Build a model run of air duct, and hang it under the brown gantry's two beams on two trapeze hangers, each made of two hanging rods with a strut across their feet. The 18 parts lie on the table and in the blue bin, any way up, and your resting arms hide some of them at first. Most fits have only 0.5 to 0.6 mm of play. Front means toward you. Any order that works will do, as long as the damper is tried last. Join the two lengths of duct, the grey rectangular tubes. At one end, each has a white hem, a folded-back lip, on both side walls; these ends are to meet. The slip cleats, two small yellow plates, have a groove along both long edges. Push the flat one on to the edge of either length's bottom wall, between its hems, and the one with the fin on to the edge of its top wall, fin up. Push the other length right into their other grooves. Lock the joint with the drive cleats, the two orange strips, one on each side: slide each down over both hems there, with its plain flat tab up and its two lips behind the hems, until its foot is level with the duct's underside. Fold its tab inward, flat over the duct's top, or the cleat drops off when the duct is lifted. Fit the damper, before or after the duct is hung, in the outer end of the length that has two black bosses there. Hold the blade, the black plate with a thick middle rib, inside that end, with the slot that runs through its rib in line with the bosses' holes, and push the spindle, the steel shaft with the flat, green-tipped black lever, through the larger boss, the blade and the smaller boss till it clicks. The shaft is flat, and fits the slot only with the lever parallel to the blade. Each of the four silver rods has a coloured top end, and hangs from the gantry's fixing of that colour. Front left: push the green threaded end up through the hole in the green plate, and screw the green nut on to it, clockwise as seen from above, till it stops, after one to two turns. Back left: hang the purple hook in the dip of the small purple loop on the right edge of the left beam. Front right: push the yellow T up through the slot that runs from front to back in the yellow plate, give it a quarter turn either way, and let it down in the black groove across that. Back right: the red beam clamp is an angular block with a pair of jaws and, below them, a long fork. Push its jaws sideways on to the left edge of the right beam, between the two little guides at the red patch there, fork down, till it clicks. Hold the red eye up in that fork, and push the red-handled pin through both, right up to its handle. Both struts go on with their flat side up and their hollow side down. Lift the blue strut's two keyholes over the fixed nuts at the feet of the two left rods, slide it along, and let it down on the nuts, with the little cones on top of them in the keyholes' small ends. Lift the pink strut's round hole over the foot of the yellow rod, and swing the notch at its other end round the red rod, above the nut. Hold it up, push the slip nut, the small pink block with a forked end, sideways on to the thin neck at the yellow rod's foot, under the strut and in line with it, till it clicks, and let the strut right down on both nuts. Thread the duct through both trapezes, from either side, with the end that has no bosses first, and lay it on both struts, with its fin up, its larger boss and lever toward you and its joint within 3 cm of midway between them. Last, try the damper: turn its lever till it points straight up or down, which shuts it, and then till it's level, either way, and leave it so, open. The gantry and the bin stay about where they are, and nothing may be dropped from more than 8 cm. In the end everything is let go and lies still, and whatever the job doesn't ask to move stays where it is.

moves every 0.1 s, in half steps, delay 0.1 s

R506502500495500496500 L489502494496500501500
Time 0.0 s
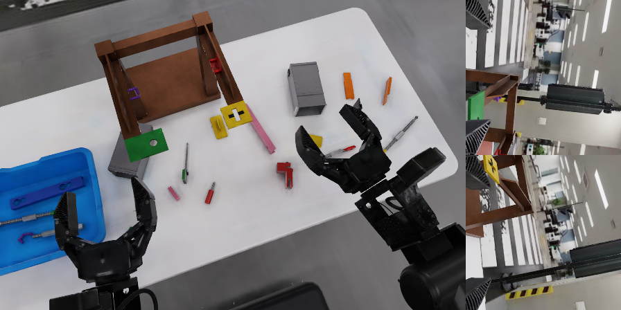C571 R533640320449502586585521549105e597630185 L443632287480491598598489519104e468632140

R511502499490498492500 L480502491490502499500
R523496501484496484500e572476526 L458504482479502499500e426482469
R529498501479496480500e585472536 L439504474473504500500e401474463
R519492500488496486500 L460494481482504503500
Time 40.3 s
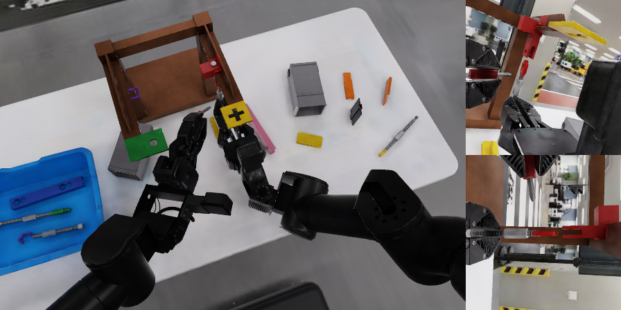C571 R489679346465503594594497535008e560623256 L479661328529511595530593480012e419618201

L493470535525514525490
L495472534524514525490
L493470534524512525490
L496478526517508518490
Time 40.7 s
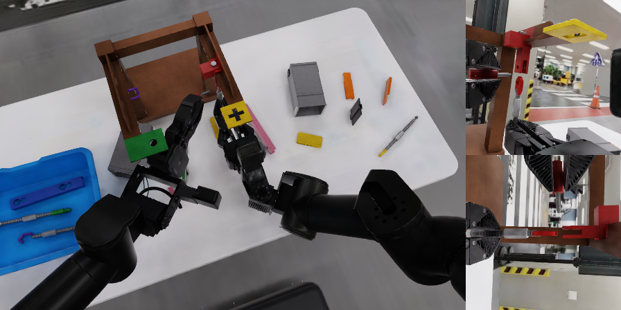C571 R489679346465503594594497535008e560623256 L478655334538499592511599497012e419615207

L496486518511506512490
L499494508504504506490
L499500504
hold
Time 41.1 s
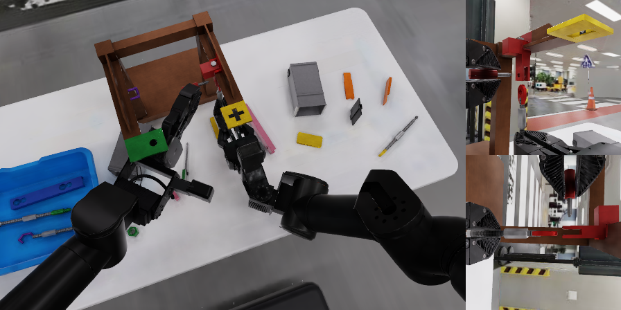C571 R489679346465503594594497535008e560623256 L478652338542496591504600503012e420613211

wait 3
R499496496503500499508
R501492492504500499500
R500496494
hold
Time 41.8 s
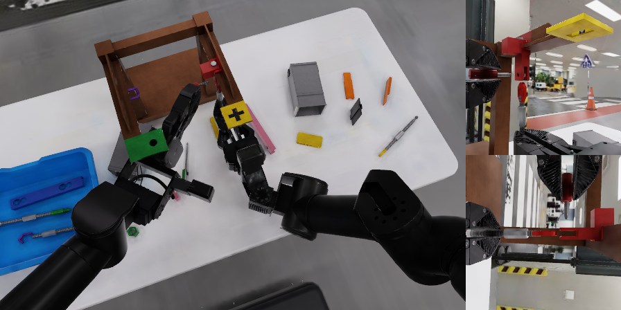C571 R489678345465501594594496535008e560623257 L478652338542496591504600503012e420613211

R500498500
R500494500
R500490500
R500488500
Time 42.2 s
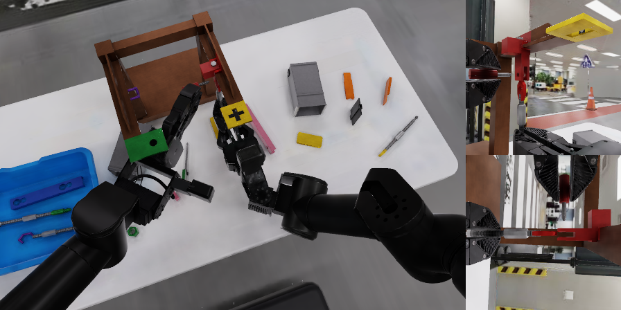C571 R489677344465501594594496535008e561622257 L478652338542496591504600503012e420613211

R500488500
R500488500
R500488500
R498486499
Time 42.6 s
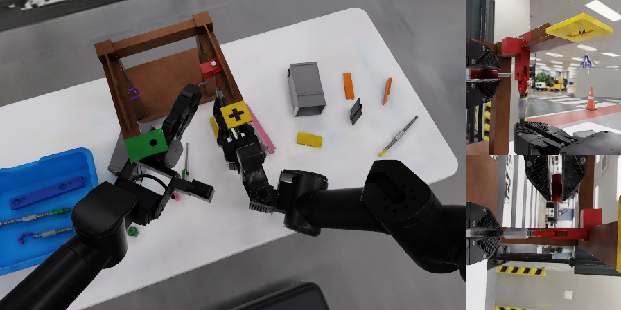C571 R489674344465501594594496535008e564620260 L478652338542496591504600503012e420613211

R500488500e519498506
R499488502e518500502
R501492503
hold
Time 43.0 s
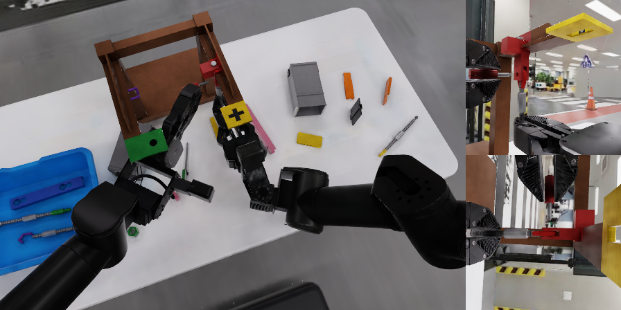C571 R489672344465501594594495535008e566619262 L478652338542496591504600503012e420613211

hold
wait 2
L504500501499500502490
L506498502497500503490
L508496502
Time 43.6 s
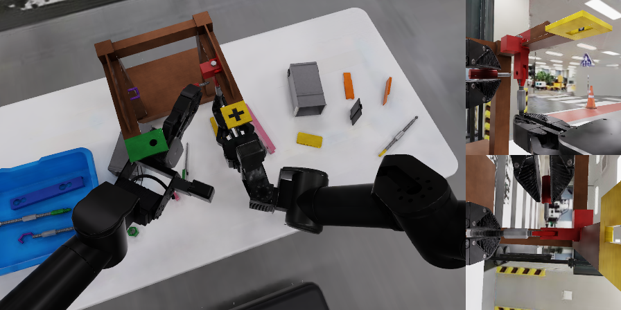C571 R489672344465501594594496535008e567619262 L479653338542497591503600502012e420613211

L503492503499502502490
L501496503
L501494503
hold
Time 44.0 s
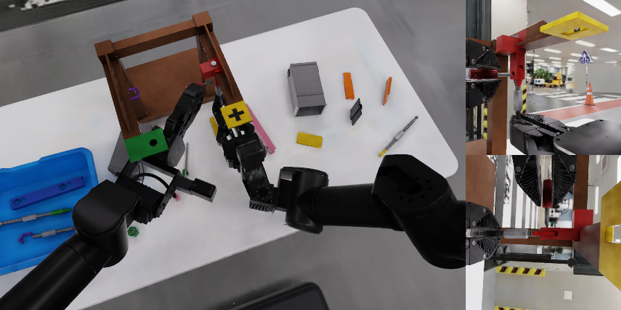C571 R489672344465501594594496535008e567619262 L480652338543499590502600501012e420613211

hold
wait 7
L500500500499500497490
L504500501
L506500502
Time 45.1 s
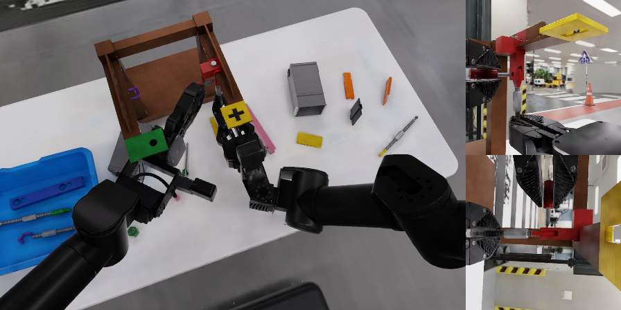C571 R489672344465501594594496535008e567619262 L480652338543498590502600501012e420613211

L508500502
L508502502
L510502503
L510502503
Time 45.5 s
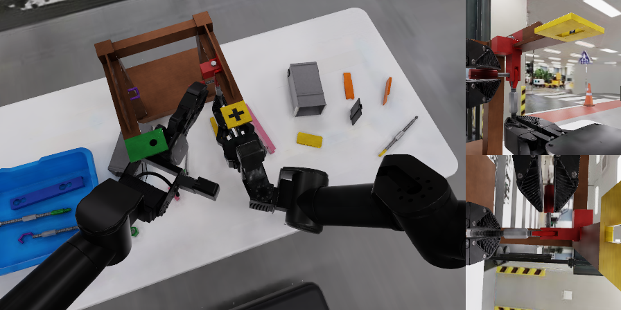C571 R489672344465501594594496535008e567619262 L481652338543498590502600501012e420613212

L506500502
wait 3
L504500499
L508500501
L510500501
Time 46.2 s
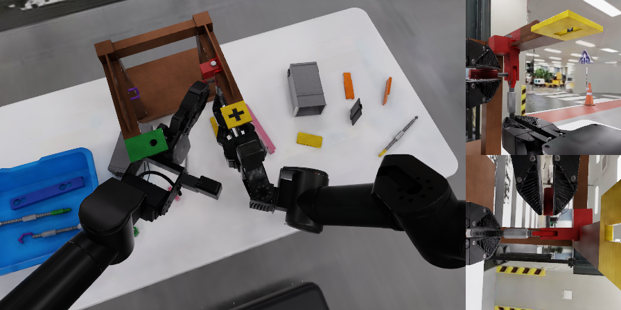C571 R489672345465501594594496535008e567619262 L482652339543499590502600500012e421613212

L510500501
L508502502
L508502502
L506502502
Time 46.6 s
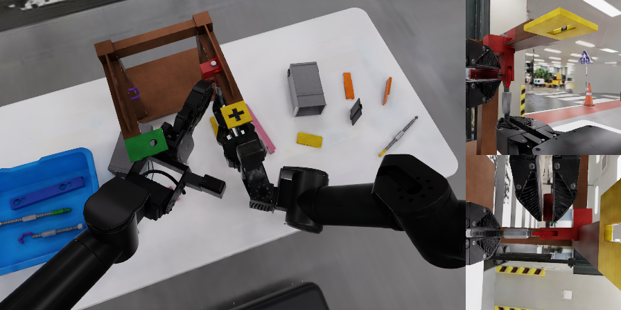C571 R489672345465501594594496535008e567619262 L484652339543498590503600500012e422613213

L506502502
L508502501
L508500501
L508502502
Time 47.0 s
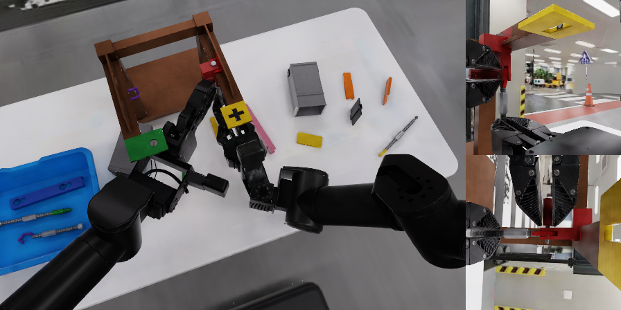C571 R489672345465501594594496535008e567619262 L486652340543498590503600501012e423614214

L508502502
L508500502
L513498494
L500500500
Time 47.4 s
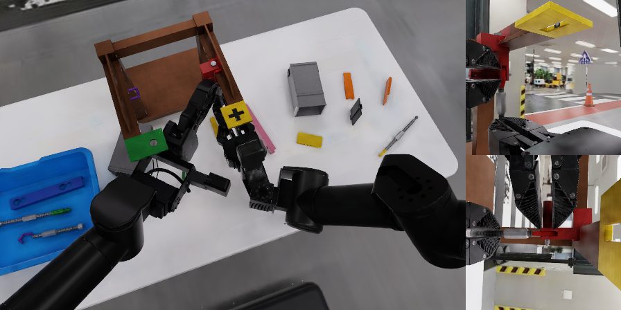C571 R489672345465501594594496535008e567619262 L486652340542498591502600501012e424614214

L500500500
hold
hold
hold
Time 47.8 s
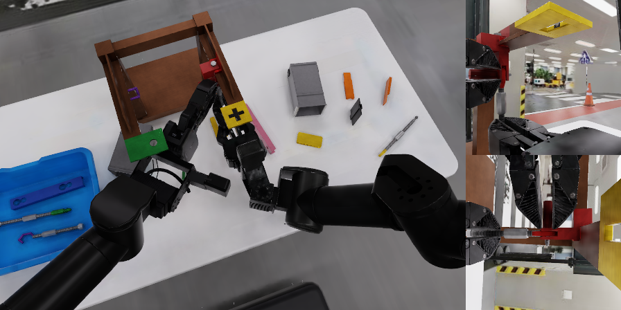C571 R489672345465501594594496535008e567619262 L486652340543498590502600501012e424614214

L502500501500498500514
L502500501500498500512
L503500499500500500509
hold
hold
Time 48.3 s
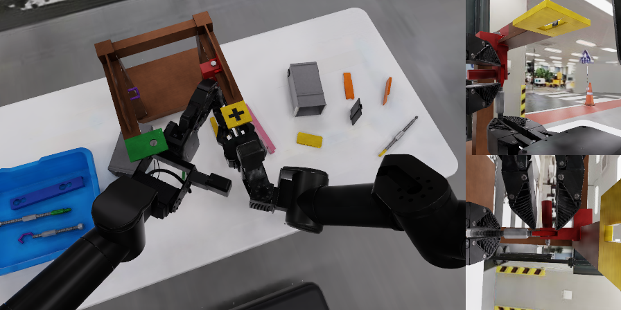C571 R489672345465501594594496535008e567619262 L487652340542499591502600500022e424614214

hold
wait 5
R500500500500500500514
R500500500500500500512
R500500500500500500509
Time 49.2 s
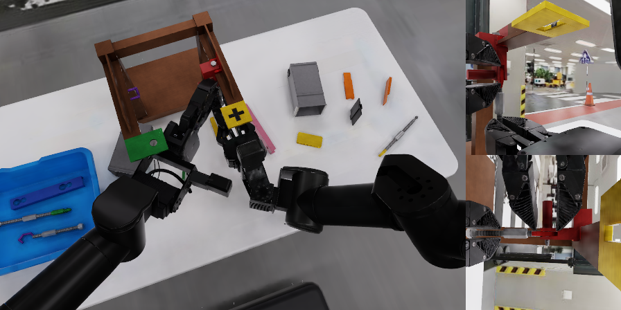C571 R489672345465501594594496535014e567619262 L487652340542499591502600500022e424614214

hold
hold
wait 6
R504500489 L495500490
R509498480 L490500480
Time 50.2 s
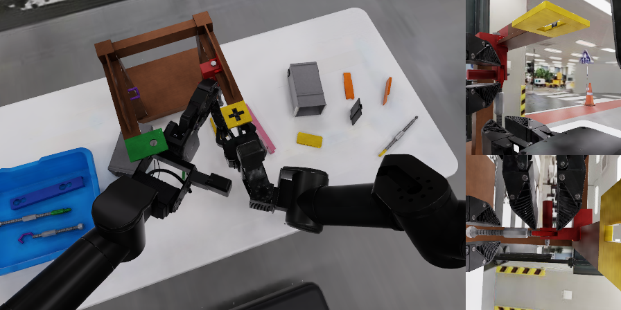C571 R489672344465501594594496535020e567619262 L486652340542498591502600501022e423614213

R521498463 L480506458
R531498451499498497500 L473510441498500499500
R538504460497492491514 L464530448489496501511
R547504480497490484514 L465544459480496502511
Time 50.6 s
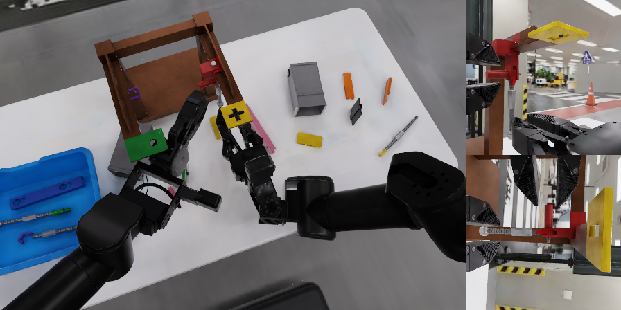C571 R493672336464502593593494536021e574617264 L480653332541500591502600499024e417613207

R548502488497492484510e570470517 L467548466480496502508
R547502490495488484500e572466513 L462548469480496502500
R554504495494488481500 L460554468476494503500
R559504500494488479500 L457552469476494503500
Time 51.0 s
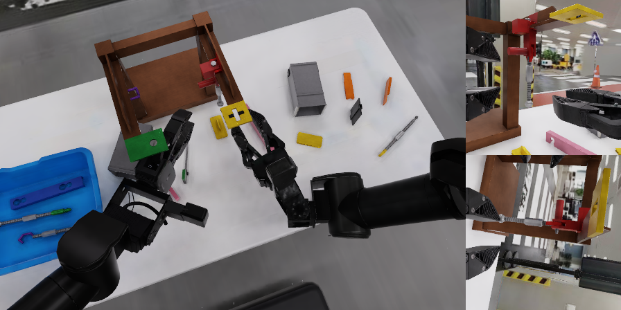C571 R503673333457510590588484544033e588610268 L472662325537514592500599485033e412611200

R558504496494486479500 L456542467474494502500
R564504496495484477500 L449534464472494503500
R554504497496488480500 L459522472476494503500
R555504499496488480500 L456512473476494503500e478482472
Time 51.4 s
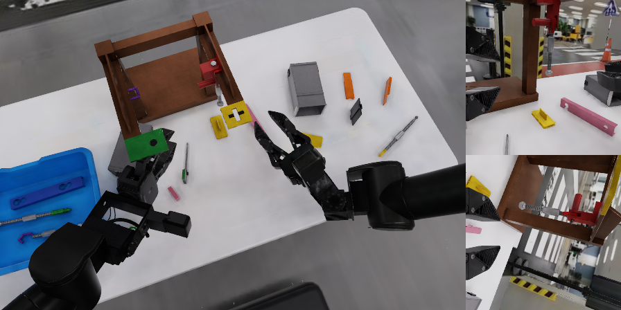C571 R516675332450521584579472554033e602599270 L461671318532532589499594466033e406607195

R559504494493484477500e566452486 L450508467472494501500e475478469
R559502500496490480500e558460483 L454506472479492501500
R552498500495490484500 L459508472478494503500
R558504496494484479500 L451512463472494503500
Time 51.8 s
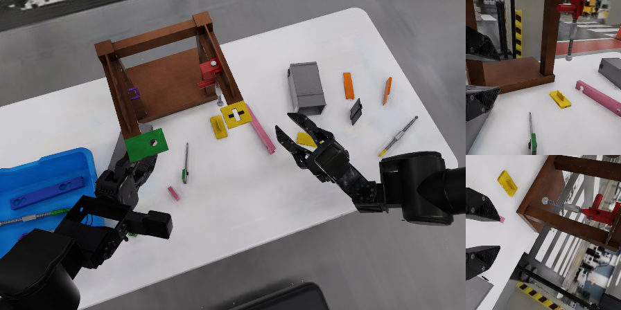C571 R527677330446533577568464563033e613590268 L451674312527549583499586450033e402603190

R560504503496488480500 L451504476478494503500
R555502499496488480500 L458504476479494501500
R560502497495486477500 L449510469472492503500
R556502502495490482500 L451504476478492503500
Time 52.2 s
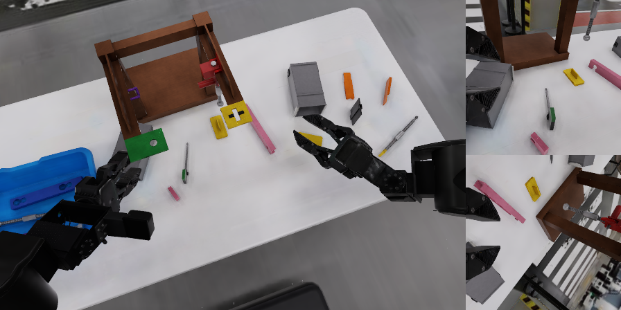C571 R538678329443545569554457572033e621582264 L441676305522565573500575433033e398598187

R554500501495488482500 L455502477480494504500
R562504497495486477500 L446510465472494503500
R558502504498490480500 L454504474478494503500
R552500500497488482500e530486466 L451504476478494503500
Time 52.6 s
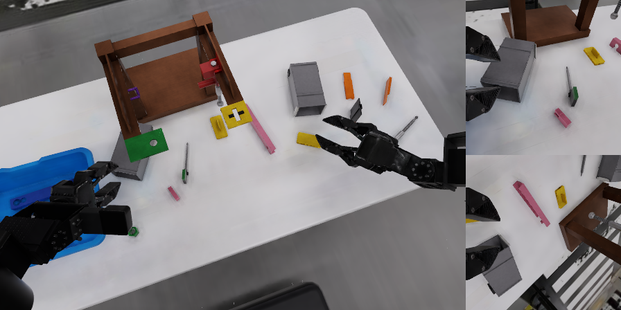C571 R550680328445556562540453579033e629576259 L430678299516578561502561421033e396593185

R562504497495486477500e532486460 L446510465472492503500
R556500504495492482500 L449506475478492503500
R549496505497490482500 L453506476478492503500
R558500502495484477500 L444510467472492503500
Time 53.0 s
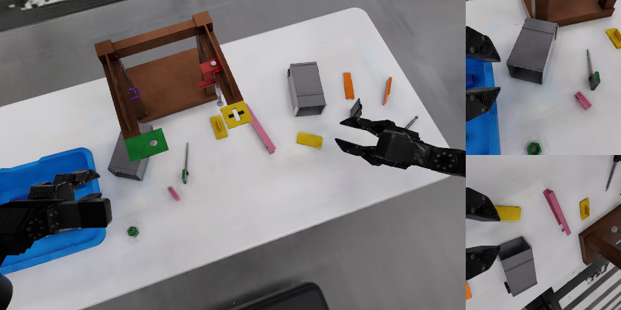C571 R562682326448567553524451584033e634573253 L420680293512588547505546412033e395590186

R554502503495490482500 L451508476478494503500
R551502506498490480500 L453508476478494503500e504504508
R554506501495486477500 L450512467472492503500e504506512
R546500507497490482500 L454510474478492503500
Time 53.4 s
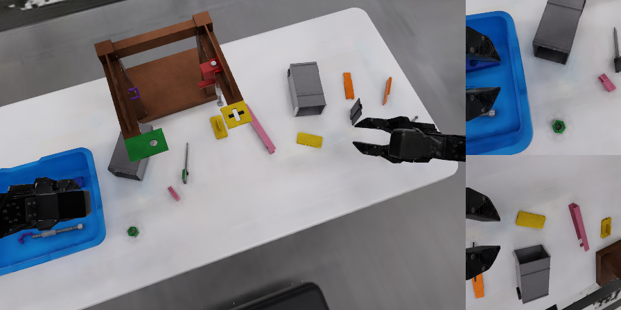C571 R572683325454577545507453588033e636571249 L409682286507595529509529405033e395590188

R543500510498490480500 L454508474478494503500
R544502506495486477500 L446510465472494503500
R537498510495488482500 L452508474478494503500
R535498514496488480500 L452508474478492503500
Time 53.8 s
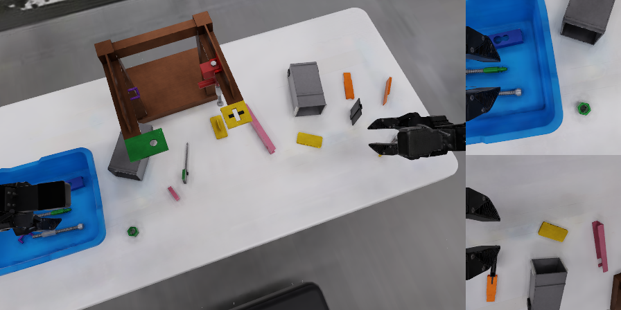C571 R581684325462585537491457590033e637570248 L399684279503599512513511402033e396590191

R537500514495484475500 L446512465472492503500
R523498514497490482500 L457508477480494504500
R523498514498488480500 L471504486487496502500
R530502512494482473500 L480504485487498500500
